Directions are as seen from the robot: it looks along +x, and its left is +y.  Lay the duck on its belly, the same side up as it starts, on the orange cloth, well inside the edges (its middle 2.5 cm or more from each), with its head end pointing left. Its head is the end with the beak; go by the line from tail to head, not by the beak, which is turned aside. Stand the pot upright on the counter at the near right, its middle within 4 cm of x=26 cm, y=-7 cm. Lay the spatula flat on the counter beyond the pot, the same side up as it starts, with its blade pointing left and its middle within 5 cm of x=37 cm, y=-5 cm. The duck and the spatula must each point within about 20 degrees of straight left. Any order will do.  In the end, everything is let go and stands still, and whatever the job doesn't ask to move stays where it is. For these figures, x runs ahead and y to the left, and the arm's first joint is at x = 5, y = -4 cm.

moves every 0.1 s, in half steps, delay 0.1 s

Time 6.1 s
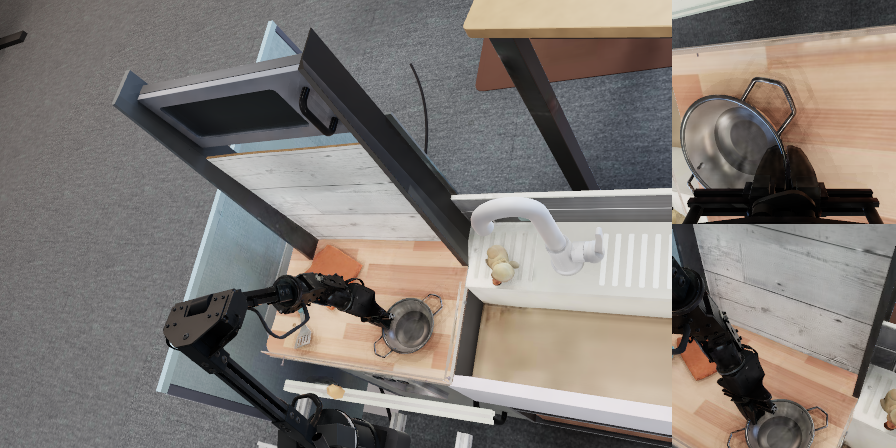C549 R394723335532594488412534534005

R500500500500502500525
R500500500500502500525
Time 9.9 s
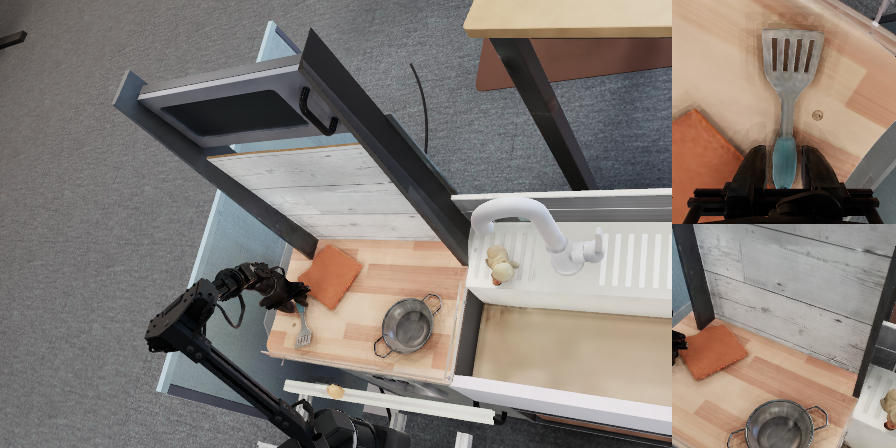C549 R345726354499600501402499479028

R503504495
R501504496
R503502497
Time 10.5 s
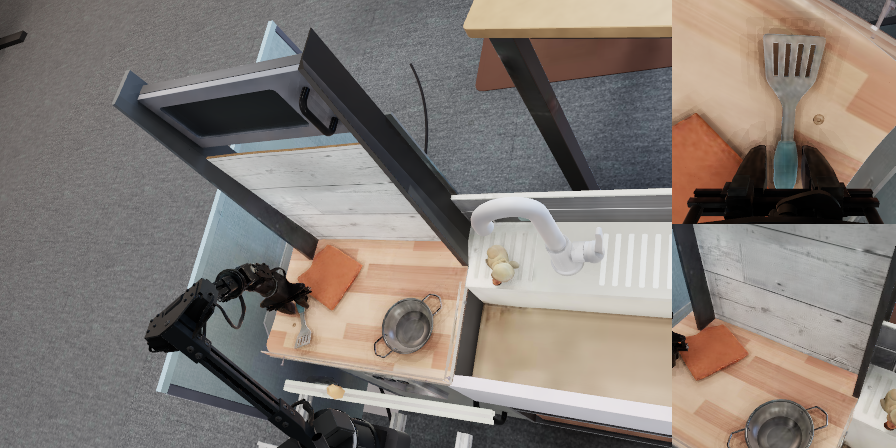C549 R345726353499600501402500479028

hold
R500500498500500500472
R500500500500500500472
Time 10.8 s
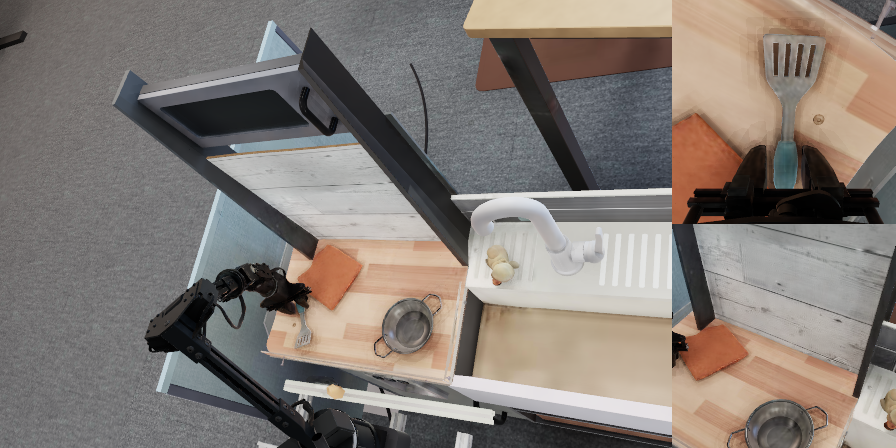C549 R345726353499600501402500479022

R500500500500500500484
R500500500500500500485
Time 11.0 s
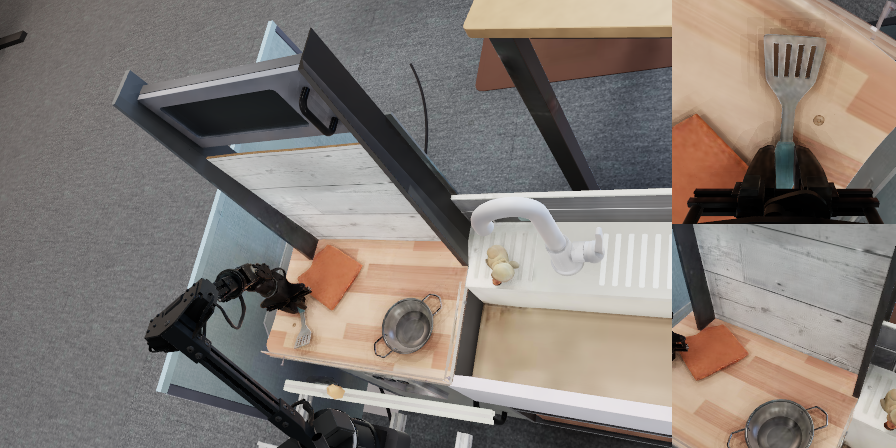C549 R345726353499600501402500479016

R500500502500500500485
hold
R499484504
R497466505
R497452503
R499442506
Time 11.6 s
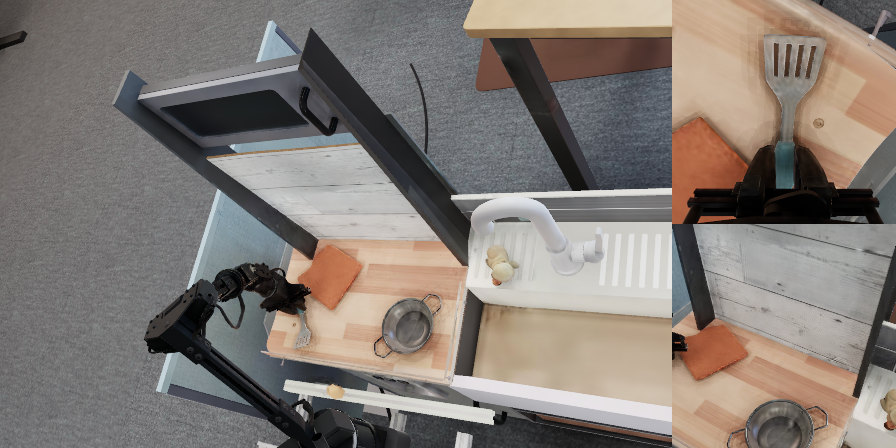C549 R345724352500600498402500479016

R499460504
R499482504
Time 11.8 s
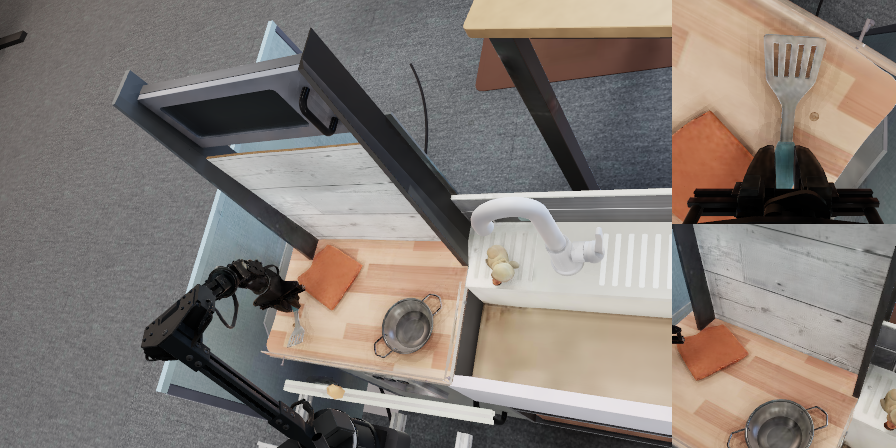C549 R345719352500600498402500479016

R501494504
R500496502
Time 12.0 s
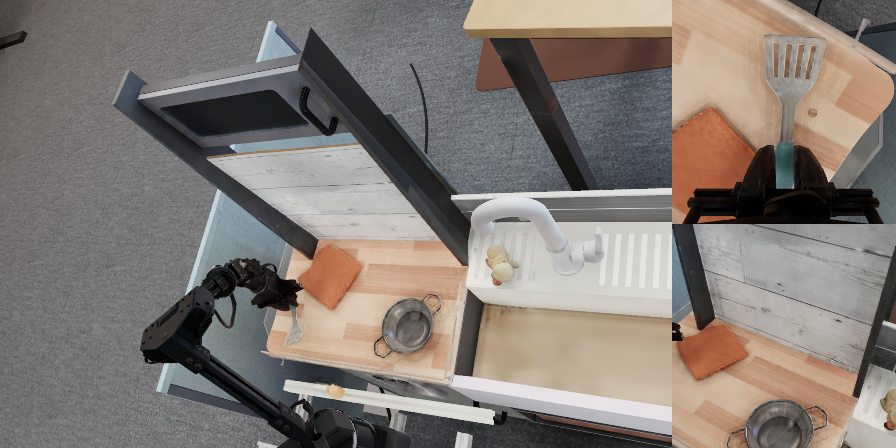C549 R345719352500600499402500479016

R501494504
R501494504
R500496502
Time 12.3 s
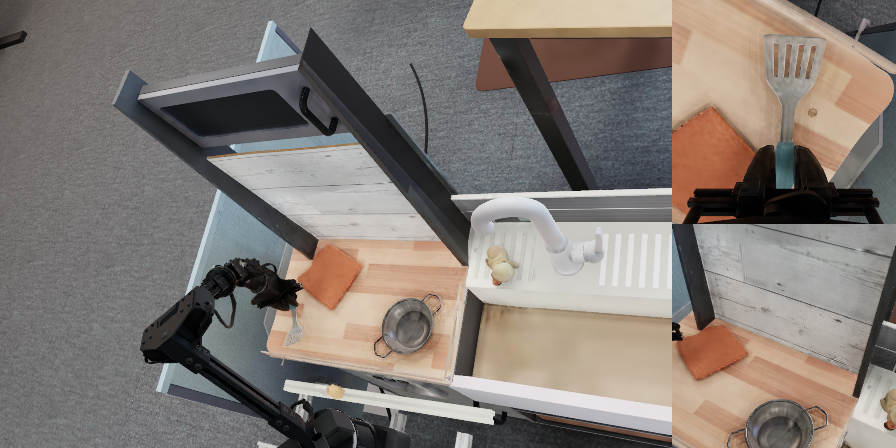C549 R345718352500600499402500479016

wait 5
R538500503500524500490
R579500506500550500490
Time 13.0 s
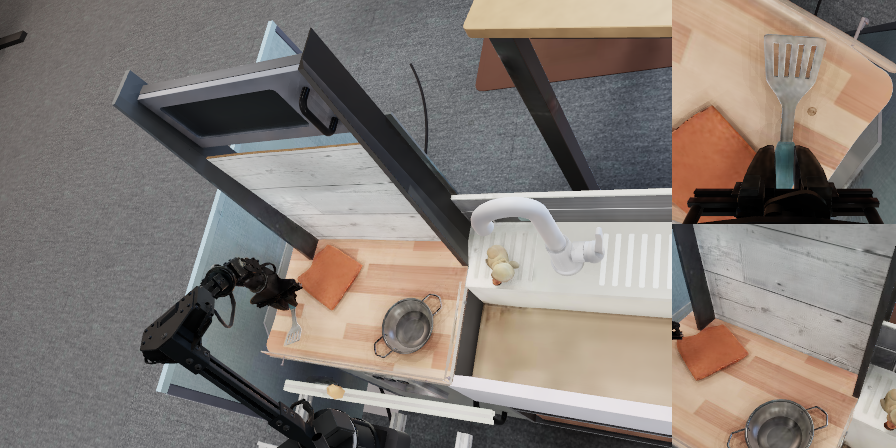C549 R345718352500600499402500480016

R603500507502574500490
R614504505500588500490
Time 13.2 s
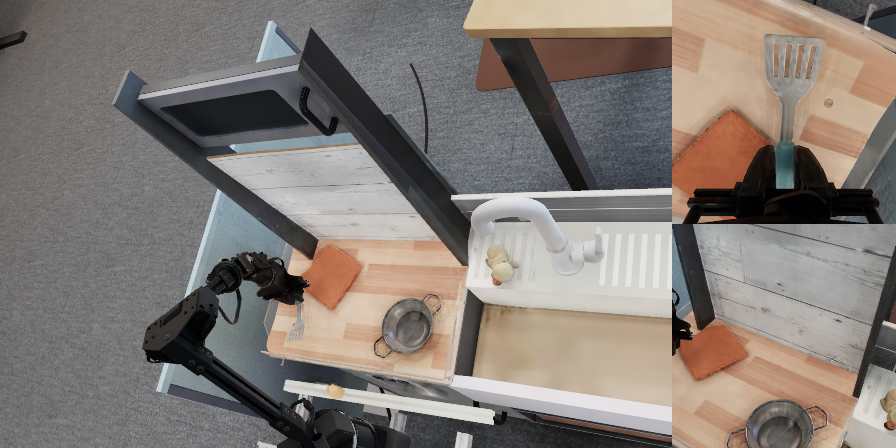C549 R352717353499600499400499499016

R606502504500588500490
R601502505500588500490
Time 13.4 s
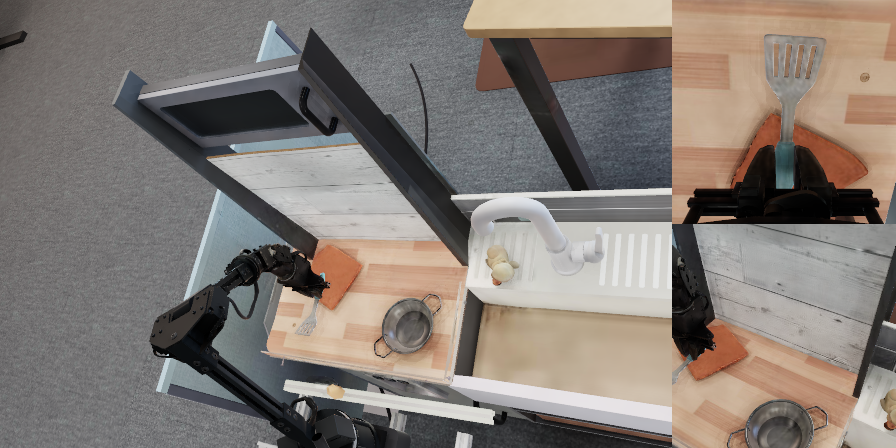C549 R363717354499600499405499531016

R600502504500588500490
R598502504500588498490
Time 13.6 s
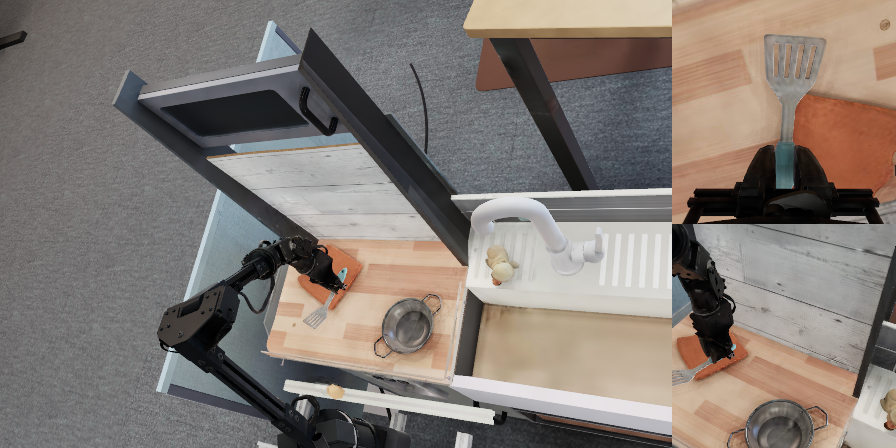C549 R372717355498600500419499559016

R598502504500588498490
R598504504500588500490
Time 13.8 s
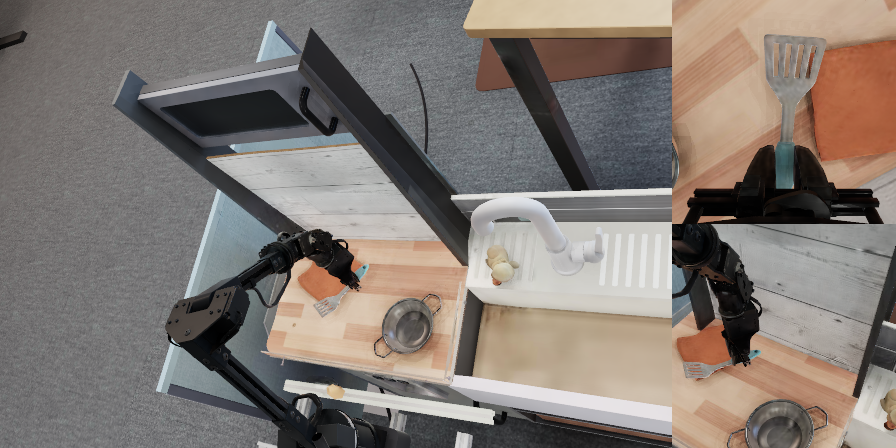C549 R382717356499600501442499581016

R604506503498588500490
R612508503498588500490
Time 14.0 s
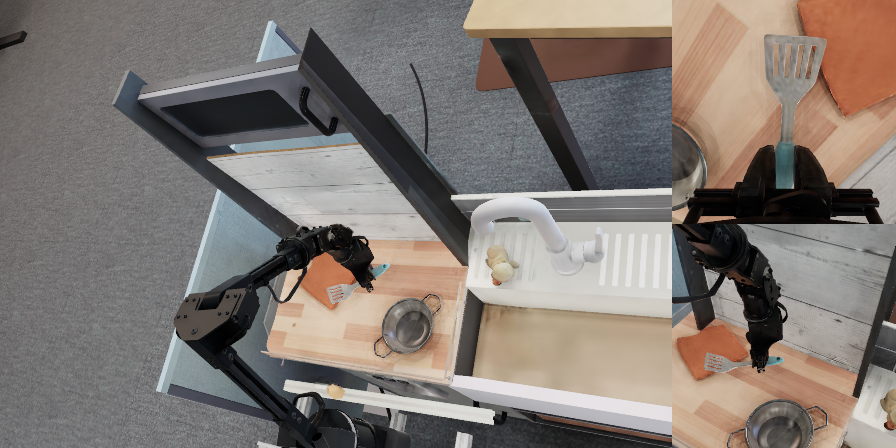C549 R391717356499600502470498595016

R600532502498574500490
R586554501498560500490
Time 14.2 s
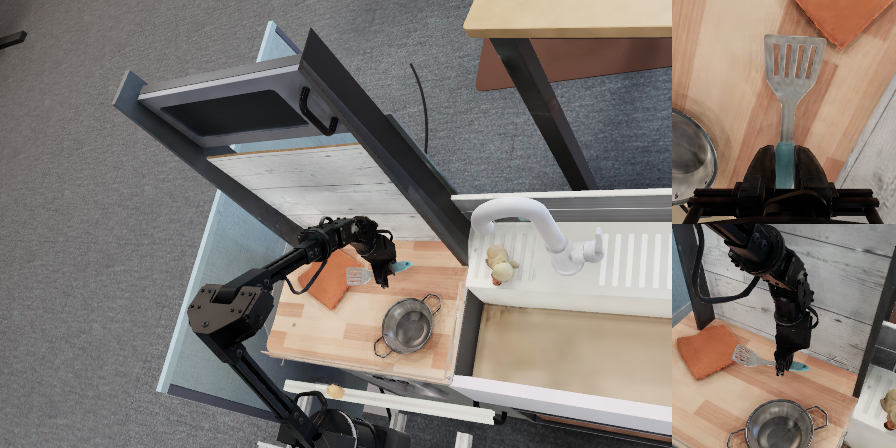C549 R401717357499600502499498600016

R548556497498532502490
R519546496498508500490
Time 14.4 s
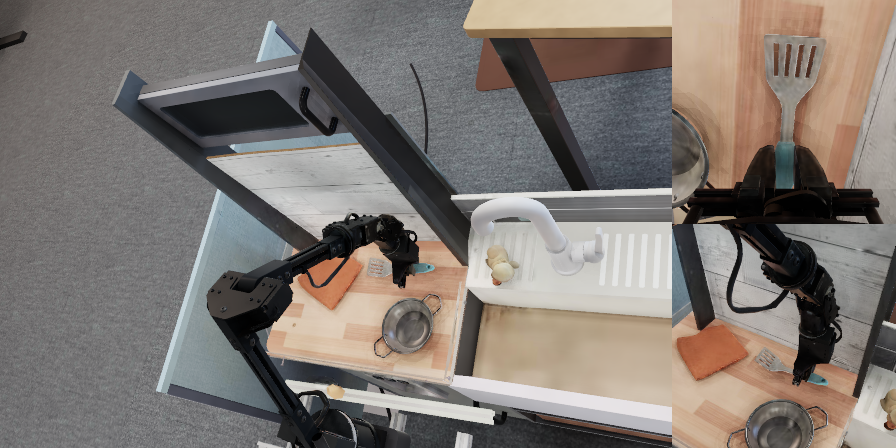C549 R408722356499600500517500599016

R504524499
R500512498
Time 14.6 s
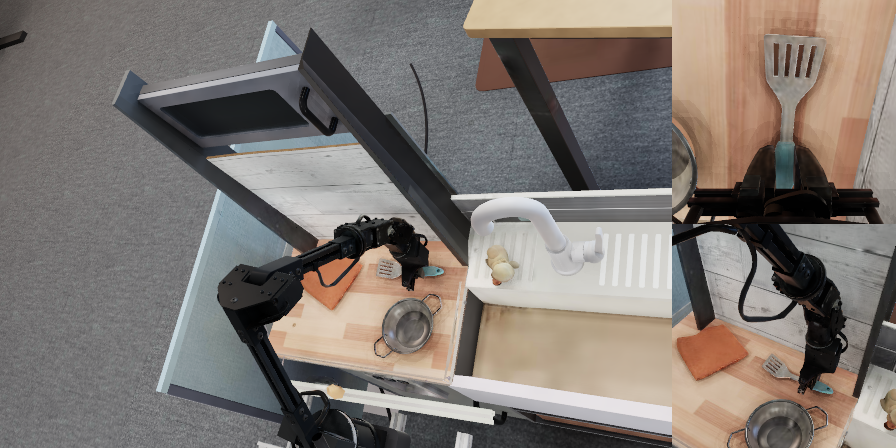C549 R410725356499600500519501598016

R500506500
R502506500
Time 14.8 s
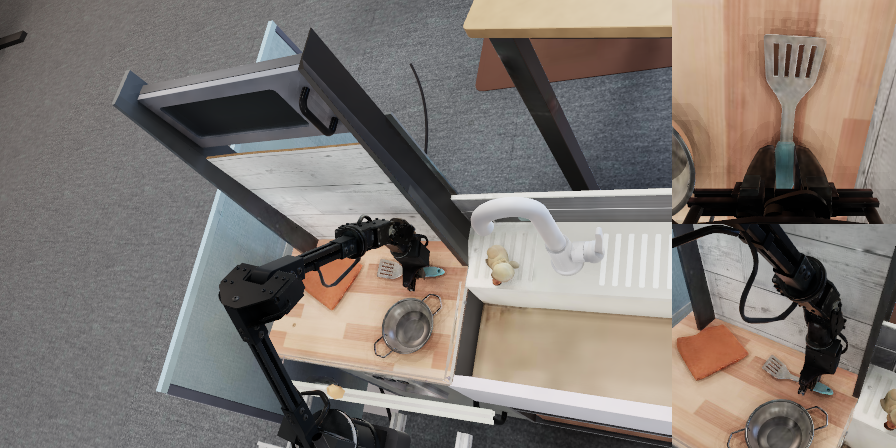C549 R410726356499600500519501598016

R500506498
R500506498
R502506500
R500506498
R500504498
